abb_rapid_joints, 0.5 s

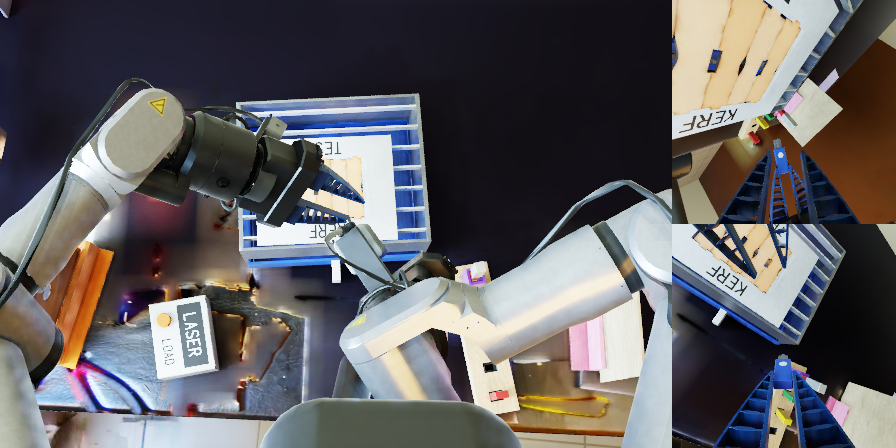R joints -92 -41 97 -133 -47 92 -9, 318 -88 184, 50 -10 -86, 54 -74 40, 18. L joints -59 39 -57 -59 -51 -65 -127, 403 -9 178, -14 -83 -54, 58 -51 64, 28. Camera 134 2 1142, 25 1 -97, 2 -100 0
T_ROB_R: MoveAbsJ [-91.7,-40.8,97.2,-133.4,-46.5,91.8,-8.9], vmax, fine, tool0;
T_ROB_R: g_MoveTo 17.7;
T_ROB_L: MoveAbsJ [-59.1,38.7,-56.6,-59.4,-51.3,-64.5,-127.2], vmax, fine, tool0;
T_ROB_L: g_MoveTo 28.3;

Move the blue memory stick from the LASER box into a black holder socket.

T_ROB_R: MoveAbsJ [-86.3,-55.2,94.8,-137.0,-54.7,82.0,-7.2], vmax, fine, tool0;
T_ROB_R: g_MoveTo 0.0;
